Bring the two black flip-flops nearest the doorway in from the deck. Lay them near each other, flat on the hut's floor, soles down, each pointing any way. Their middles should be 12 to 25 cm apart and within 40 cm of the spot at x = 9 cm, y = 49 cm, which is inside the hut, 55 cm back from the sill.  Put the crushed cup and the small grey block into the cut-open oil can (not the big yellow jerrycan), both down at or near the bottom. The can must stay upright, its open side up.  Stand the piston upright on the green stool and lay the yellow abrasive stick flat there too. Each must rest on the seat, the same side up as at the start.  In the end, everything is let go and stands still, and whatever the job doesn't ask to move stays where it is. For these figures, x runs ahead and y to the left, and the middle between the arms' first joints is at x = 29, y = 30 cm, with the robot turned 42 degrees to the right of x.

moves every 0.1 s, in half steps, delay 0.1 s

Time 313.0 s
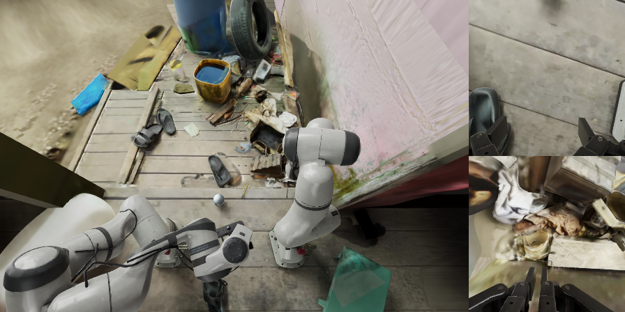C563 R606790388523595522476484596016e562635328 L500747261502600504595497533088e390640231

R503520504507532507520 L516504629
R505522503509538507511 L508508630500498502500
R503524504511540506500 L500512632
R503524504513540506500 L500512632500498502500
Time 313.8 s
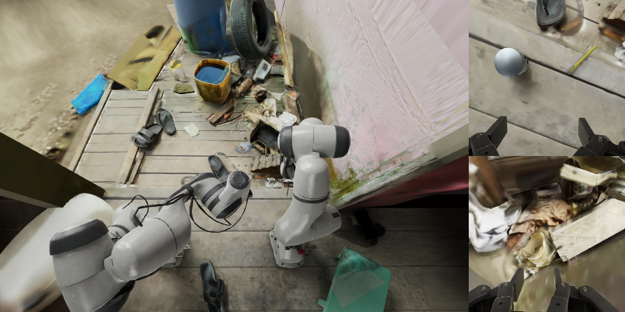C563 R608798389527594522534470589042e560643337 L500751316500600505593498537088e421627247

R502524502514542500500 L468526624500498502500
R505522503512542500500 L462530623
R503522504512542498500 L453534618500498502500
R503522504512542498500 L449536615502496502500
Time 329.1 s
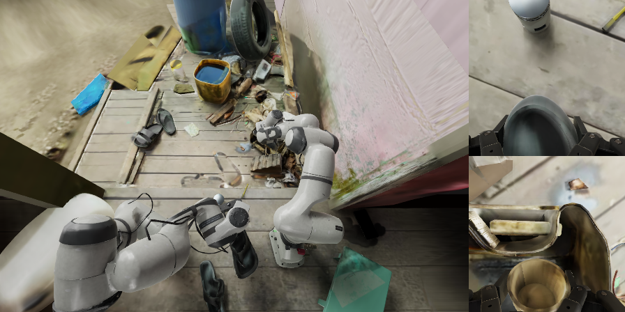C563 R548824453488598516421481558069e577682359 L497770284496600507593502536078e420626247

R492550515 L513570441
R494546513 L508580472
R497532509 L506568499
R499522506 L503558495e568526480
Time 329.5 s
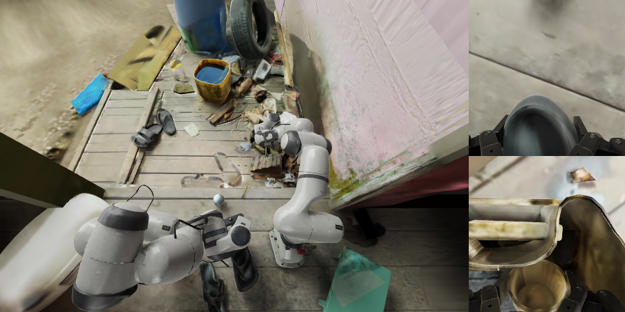C563 R547833455488598517421480558069e575692361 L499782273496600506594502535078e432626252

R500516502 L501546492e547528461
R500516500 L498536498
R500514500502498500514 L502516500500500500514
R500510502502498500511 L502504502500500500510
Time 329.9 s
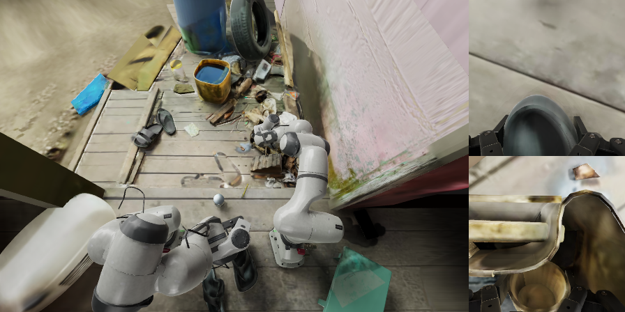C563 R547836455488598517421480558069e574694361 L499790272496600507594501535078e441630248

R500506502502500500511 L499502504500500500510
R500506500500500498505 L496502503
R500504500 L496502503
R500504500 L496502503
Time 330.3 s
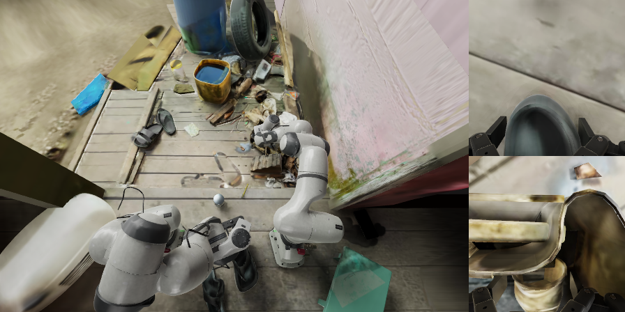C563 R547836456488598517421480557080e574695361 L499790272496600507594501535088e442630248

hold
hold
hold
hold
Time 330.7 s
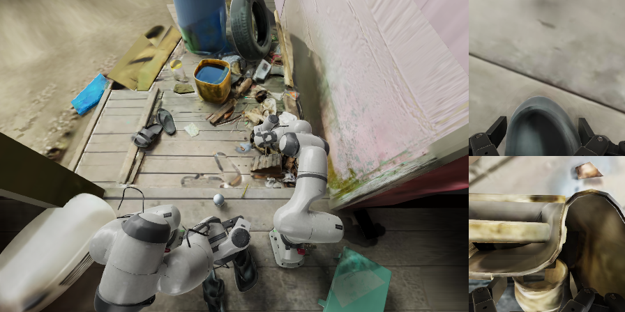C563 R547837456488598517420481557080e574695361 L499790273496600507594501535088e441630249

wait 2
R502488498 L502472498
R503474495 L501442496
R504454489 L496404503
R508442485 L493384521
R509430482 L492380568500506502500e361504440
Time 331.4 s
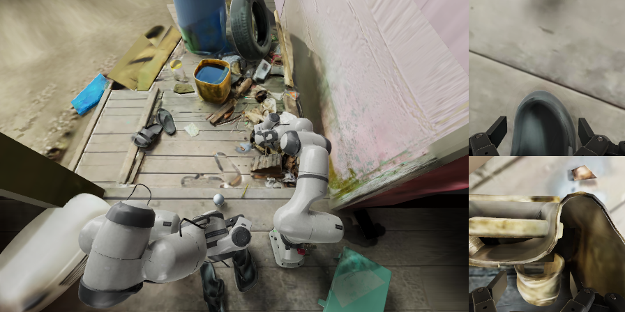C563 R548831455489598517420481557080e575689360 L499782273496600507594501535088e432626253

R509422480 L490374605498510500500e376508442
R511416478 L488384635493510497500e413504471
R511416476 L483404650491510497500e458498500
R511418476 L480430647492510499500
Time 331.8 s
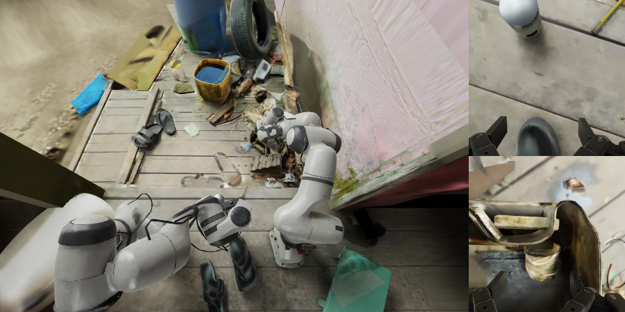C563 R550814453489598518420481557080e577674356 L498764293496600508595501531088e418626246

R510418474 L483452628496510501500
R519426463499508504500 L477456617498510500500
R527434451499516506500 L466456619498508500500
R539462435499524506489 L447460615496508501500
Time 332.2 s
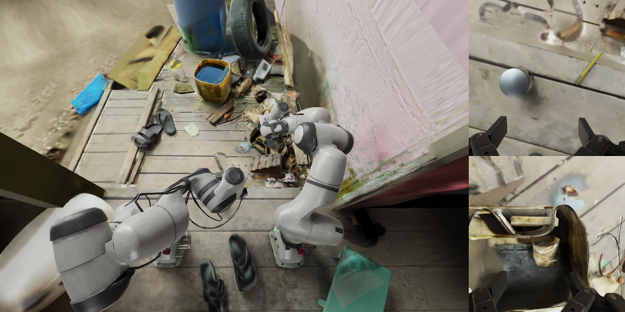C563 R553798448489598518423480561080e580660349 L492753322497600506597501524088e420624251

R542482429501530508489 L440462610496510499500
R543502425502534510492 L422468599496510499500
R545506426503536510500 L411472593498508500500
R546508428503534508500 L397478579498508500500
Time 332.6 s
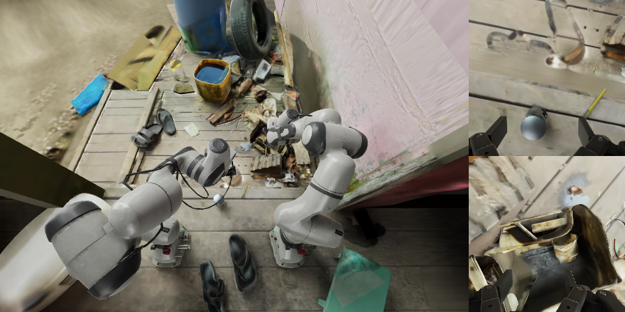C563 R563795434487597521441475577069e584650342 L478746345498600503598501518088e421623256

R542506429503534508500 L392478571498508500500
R544508429503536508500 L383480558498508500500
R548506430503534506500 L381480553498508500500
R546506430505534505500 L377478541498508500500
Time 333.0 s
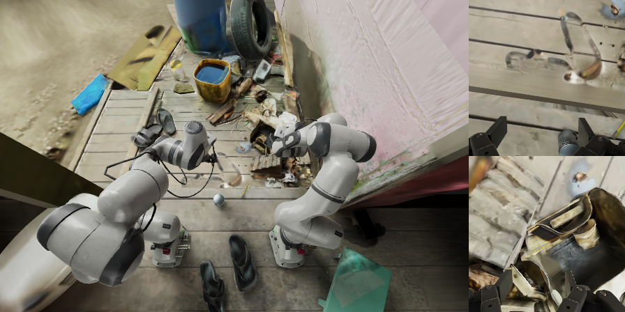C563 R573797420489596527466471589069e586646338 L454742359498600502599502512088e420622258

R544506431505536507500 L372478536496510501500
R544508431505534505500 L372476526496510501500
R542508433505532505500 L371476520498508498500
R534504446505528503500 L375476513498508498500
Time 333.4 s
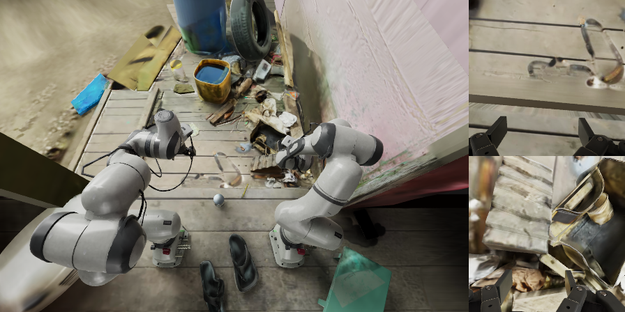C563 R583799406492594533492467594069e589644335 L427738367498600501600502506088e419622258

R529502453505524503500 L378478507498508500500
R523502466502518502500 L406482504498506500500
R518502471502512502500 L430486505
R508502485502506500500 L468494503
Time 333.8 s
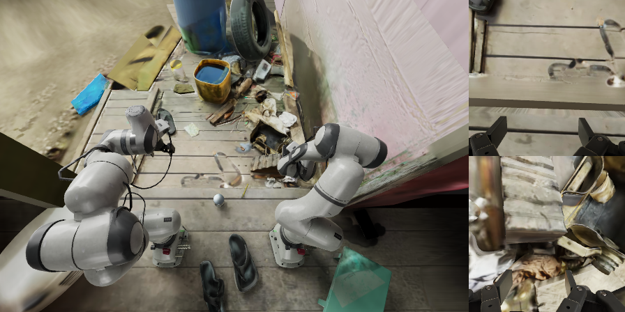C563 R588800397496593536508464593069e591644334 L404734368499600500600501502088e418622258

R503502493 L490496502
L504498499
hold
hold
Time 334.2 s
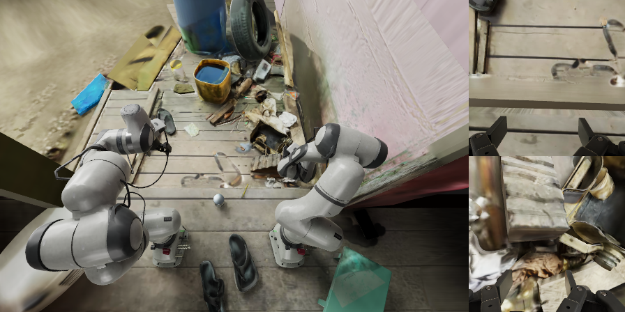C563 R589800396496593537509463593069e592645334 L401734369499600500600501501088e418622259

hold
hold
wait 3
R499520508498500502500
R500542516
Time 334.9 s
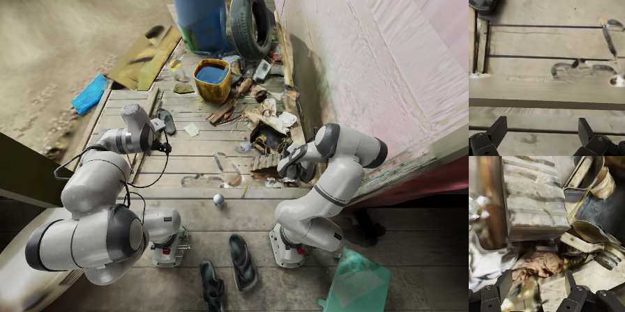C563 R589801396496593537509464593069e592646335 L401734368499600500600501501088e418622259

R501572530499502504500
R501584536499502504500
R500578536
R501564532500500502500
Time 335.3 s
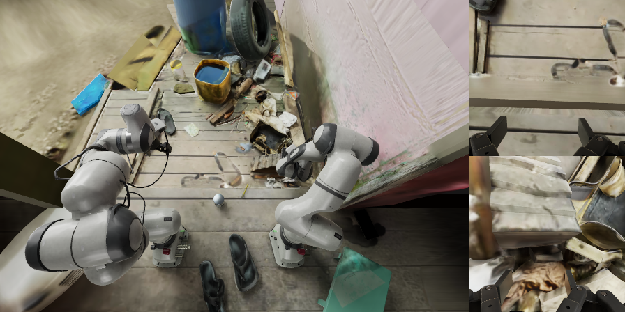C563 R589815401494593535511466593069e596658343 L401734368499600500600501501088e417622259

R498554527
R500554524
R499544522
R498534516
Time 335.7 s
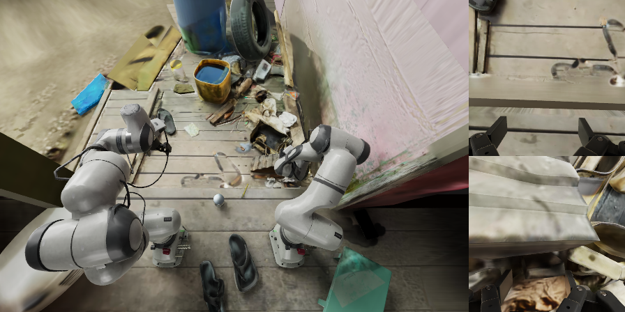C563 R588827406493593535511466593069e597669349 L401734368499600500600501501088e417622259

R500522510
R498530502
R497526494496500501463
R500512498500500500463
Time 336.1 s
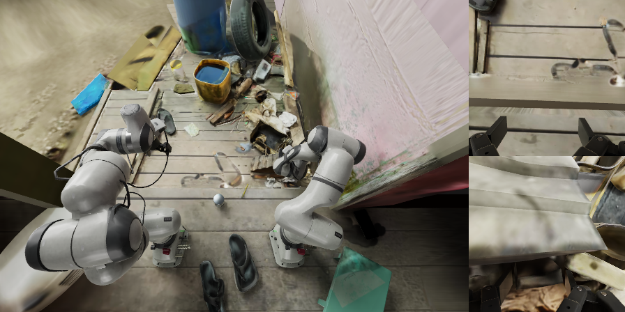C563 R588831408493593536511465593068e597674351 L401734368499600500600501501088e417622259

R500496498500500500466
R499498494498500500470
R499498494498500500470
R499498494498500500470
R499498496
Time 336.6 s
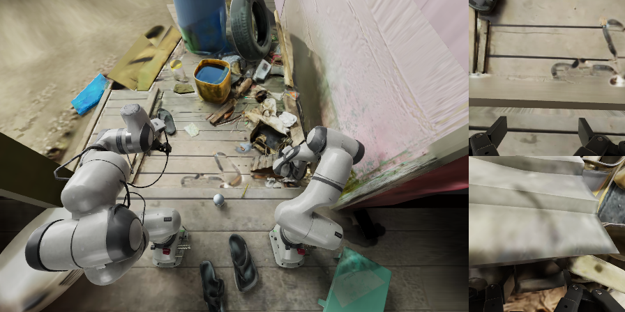C563 R588832409493593536512465593063e597675352 L401734368499600500600501501088e417622259

hold
hold
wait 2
R504492497
R507486495
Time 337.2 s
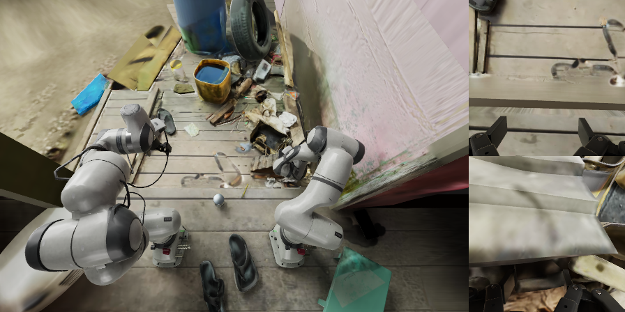C563 R588832408493593535512466593062e597674351 L401734368499600500600501501088e417622259

R511472492
R513462494
R515450490
R512444484
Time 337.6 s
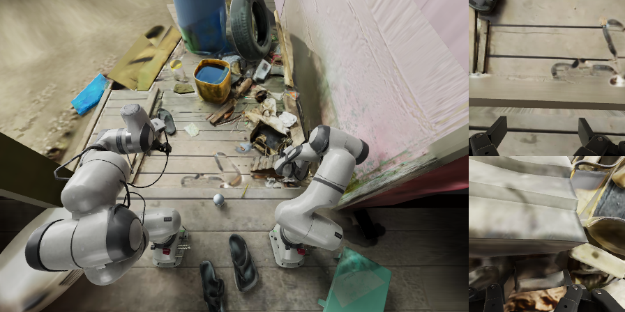C563 R590826405494594535511466593062e597669349 L401734368499600500600501501088e417622259

R509434476
R511422476
R509412478494498503490
R505406483488498502490
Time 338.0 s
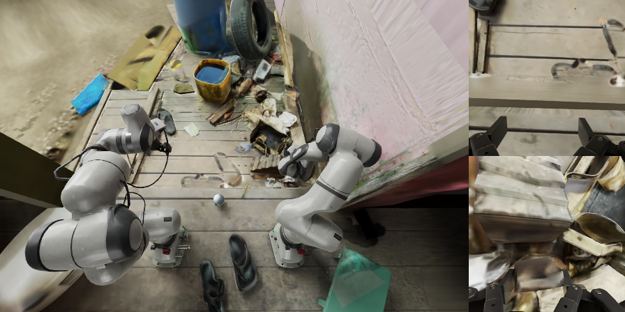C563 R592812400493594534511467594062e597655340 L401734368499600500600501501088e417622259

R505398491482498503490
R501394492480498503490
R503412493482498503490
R508428497488498502490
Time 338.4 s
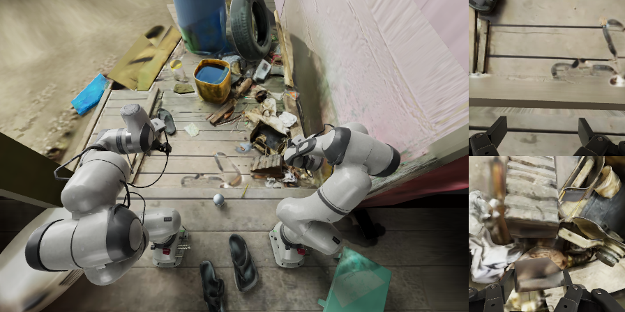C563 R592791397492597522510479597062e593637323 L401734368499600500600501501088e417622259

R500468502
R501490506
R503504506
R503502508
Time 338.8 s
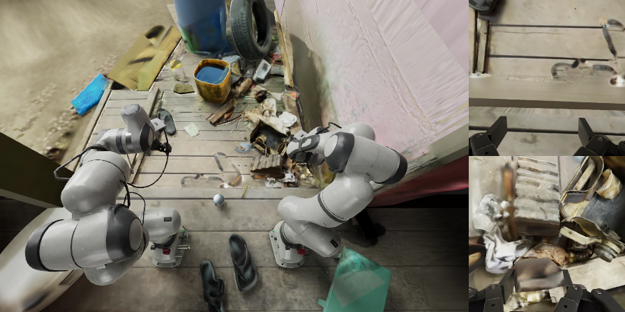C563 R592785396491598517510484598062e590631316 L401734368499600500600501501088e417622259

R503498510
R503500506
hold
hold
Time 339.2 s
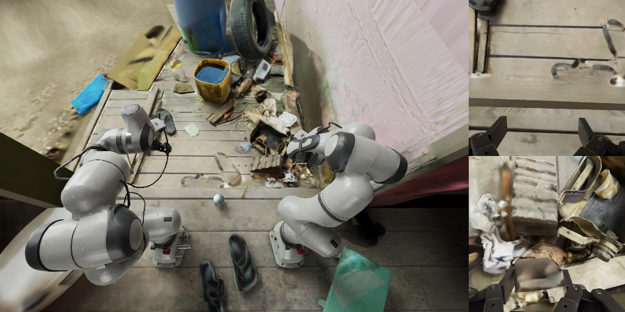C563 R593785397491598518510483598062e591632316 L401734368499600500600501501088e417622259

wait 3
R489500518496490499490
R479500536493480497490
R464502566487468494490
R459502579484458490490
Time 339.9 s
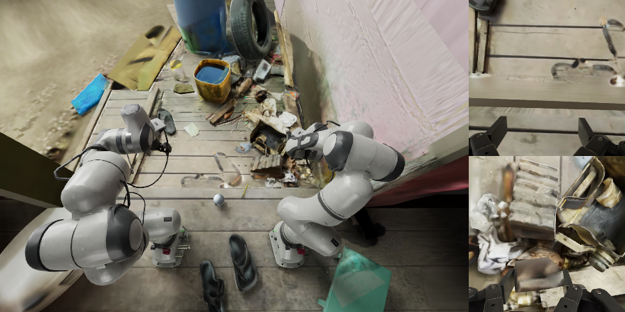C563 R589785402490598514498485599062e590634320 L401734368499600500600501501088e417622259

R452504594482452489490
R453502600484448486490
R453504600485448484490
R451504603487448482490
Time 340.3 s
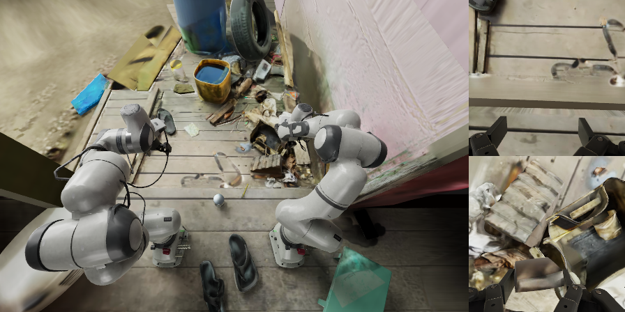C563 R578785421496600501461498592062e587642332 L401734368499600500600501501088e417622259

R451504603489448479490
R451504605489450479490
R465532590491456481490
R477558576495464483490
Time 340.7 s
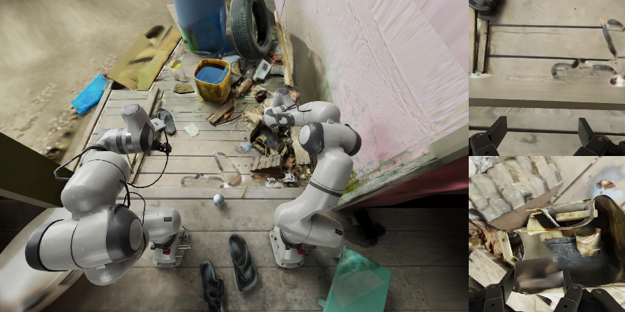C563 R566787442510599494429511570062e581656347 L401734368499600500600501501088e417622259

R502588540498480490490
R514594514499494496490
R524592500
R520592499
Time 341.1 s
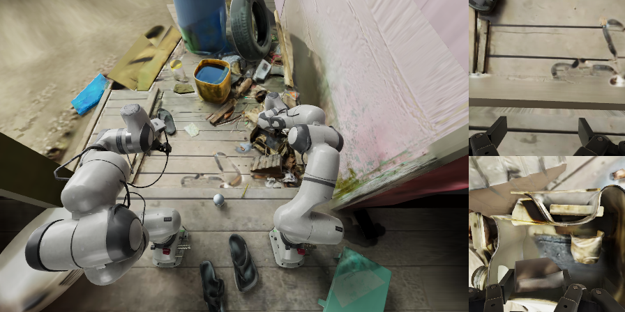C563 R566805448515599493422516560062e577673356 L401734368499600500600501501088e417622259

R516590500
R518586501
R517564504
R513544504
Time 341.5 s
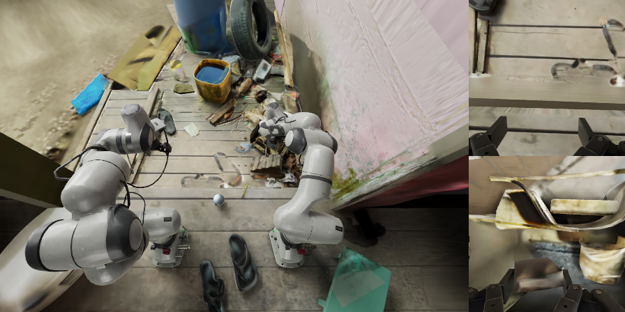C563 R569824447515599493421516560062e578685359 L401734368499600500600501501088e417622259

R505522505
R503516504
R502510502501498496514
R503504504502498498508
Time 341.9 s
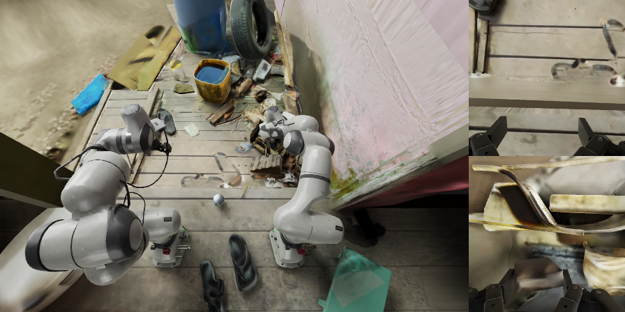C563 R570830447515599493421516560062e577690360 L401734368499600500600501501088e417622259

R503498504502500498508
hold
hold
hold
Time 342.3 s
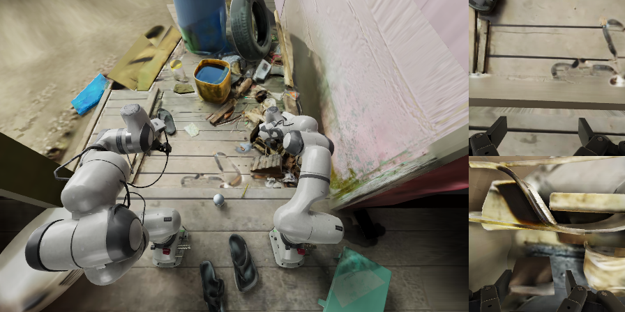C563 R570831448516599494421516560070e577691360 L401734368499600500600501501088e417622259

hold
R496474503
R492450503
R486410500
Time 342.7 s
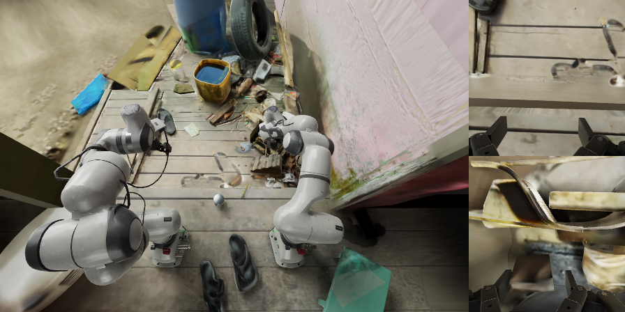C563 R570828449517598495421516560070e577688360 L401734368499600500600501501088e417622259

R482390499
R480376499
R480376499
R471382484498506502500
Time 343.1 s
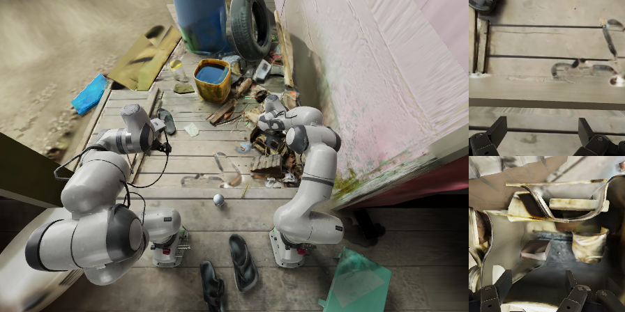C563 R566804450517598495422517560070e576672356 L401734368499600500600501501088e417622259

R463386469498512502500
R448412435499522504515
R436436411501532504515
R431456395501536504511
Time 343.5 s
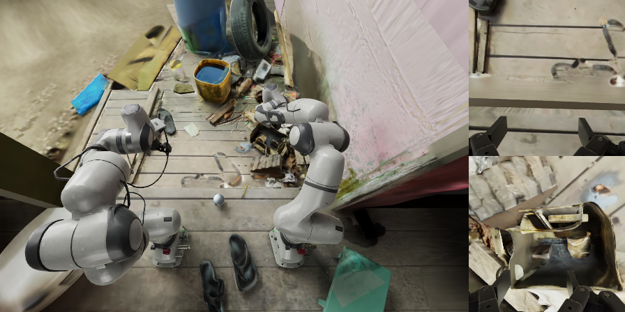C563 R557782442515599492430516570078e573655347 L401734368499600500600501501088e417622259

R430458397503538504500
R430456397503538504500
R429458395503538504500
R431458395503538504500
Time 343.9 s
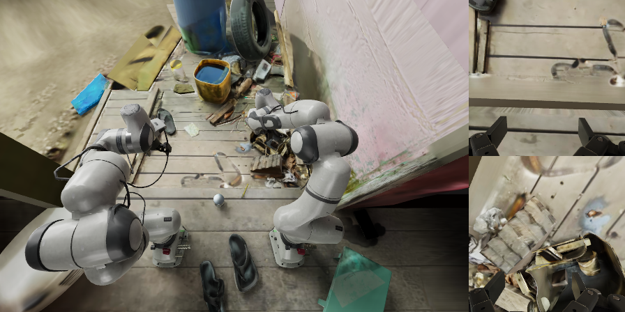C563 R542773420510599490452513587085e569640334 L401734368499600500600501501088e417622259

R432458397505538503500
R430460397505538503500
R429464395503538504500
R429466395503538504500
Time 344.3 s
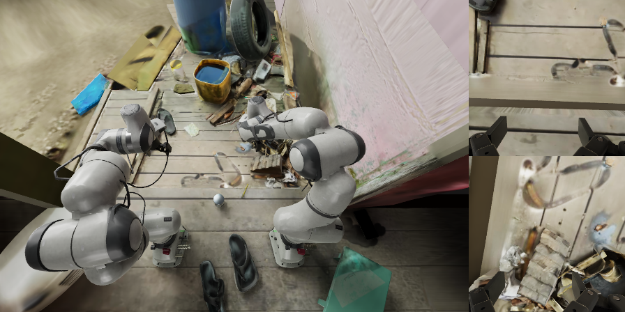C563 R527764399506599491479510597085e563629317 L401734368499600500600501501088e417622259

R429470395504538501500
R429476392504538501500
R427480392504538501500
R429484395504538501500
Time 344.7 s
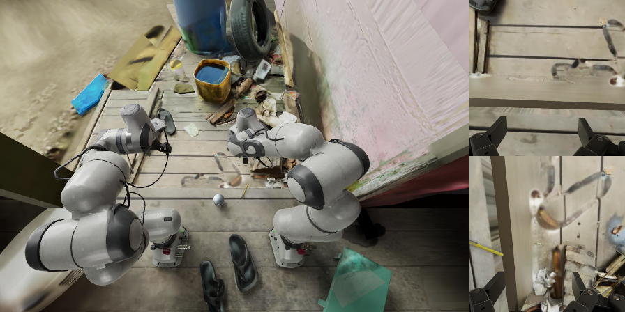C563 R511758377502600492508508599085e557622299 L401734368499600500600501501088e417622259

R429488393504538501500
R429492392504540501500
R429496393504538501500
R427498394504538499500
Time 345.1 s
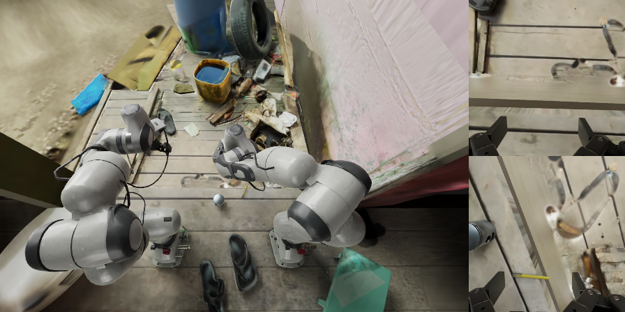C563 R496756354500600495537505593085e554621281 L401734368499600500600501501088e417622259

R429500393504538499500
R432502399504536499500
R437502404504534499500
R451502429504528499500
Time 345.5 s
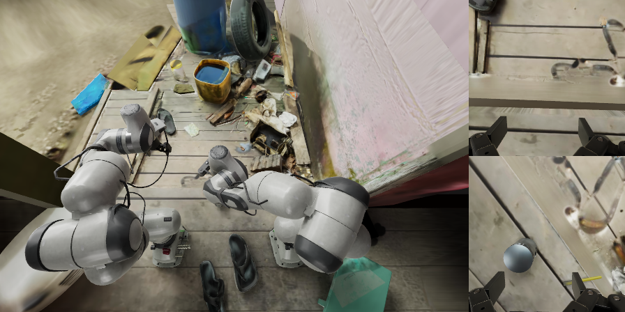C563 R481756332499600498561502579085e553621269 L401734368499600500600501501088e417622259

R464502447502520500500
R482502476500510500500e502500502
R495500493e503498510
hold
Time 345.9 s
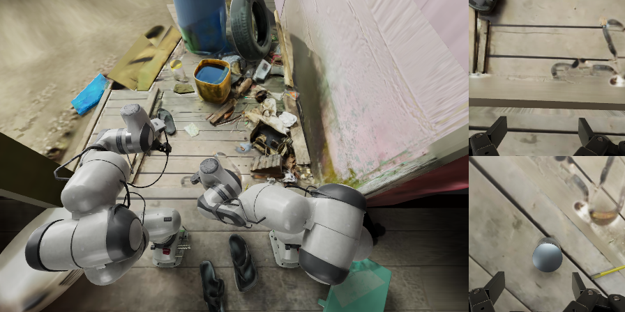C563 R475756323499600499570501571085e553622265 L401734368499600500600501501088e417622259

hold
hold
hold
hold
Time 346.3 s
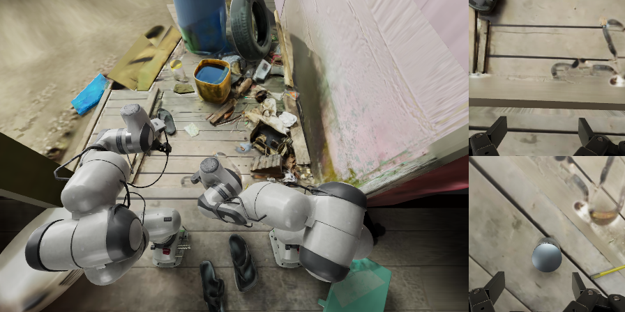C563 R475756323499600499570501571085e553622267 L401734368499600500600501501088e417622259

hold
R502524502
R507548503
R509574505
R509578507
R503572504
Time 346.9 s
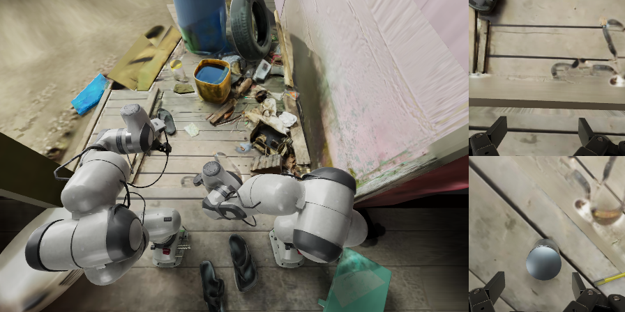C563 R476766323500600499570501571085e550622279 L401734368499600500600501501088e417622259

R501566504
R501548504
R501536506
R499522504
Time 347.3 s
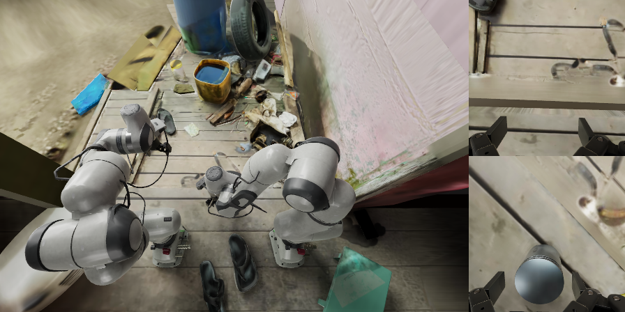C563 R477779323499600498570502571085e549625302 L401734368499600500600501501088e417622259

R498520498
R500512502500500500460
R501502506502500500460
R501496504502500500460
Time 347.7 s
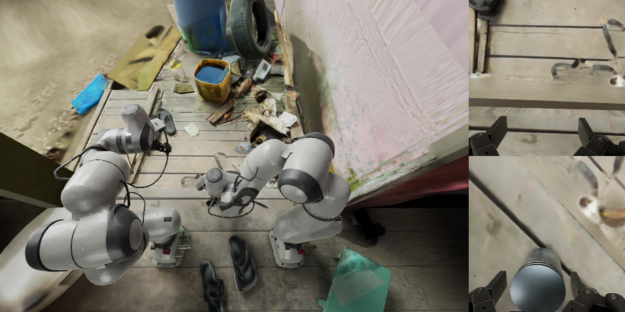C563 R476782323499600499570502571076e547627307 L401734368499600500600501501088e417622259

R502496502502500500466
R505498503500500500476
R504498501500500500478
R502498502500500500478
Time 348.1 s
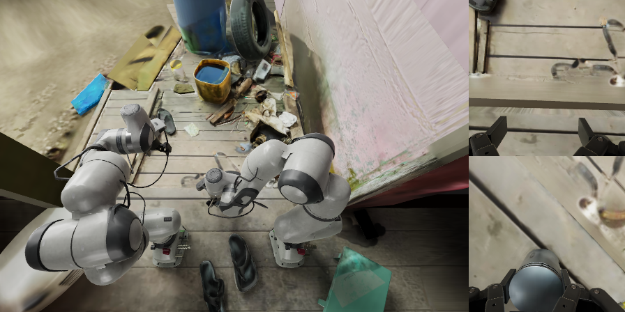C563 R476782323499600499570502571060e547627307 L401734368499600500600501501088e417622259

R500498500500500500478
hold
hold
hold
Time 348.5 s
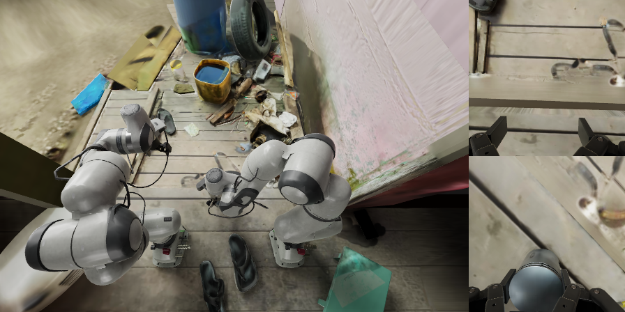C563 R476782323499600499570502571060e547626305 L401734368499600500600501501088e417622259

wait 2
R502468502
R502436502
R527394502504502499490
R543374493504504499490e532496208
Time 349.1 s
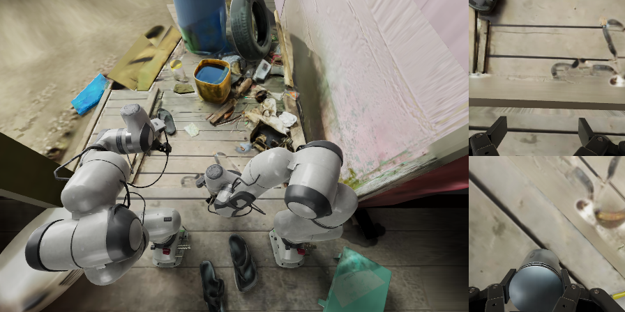C563 R477774325499600499571501571060e550624292 L401734368499600500600501501088e417622259

R568352498505508505490e576526205
R580332496506508511490e618556225
R592336490506508513490e635580271
R600350495506510511490e625596323
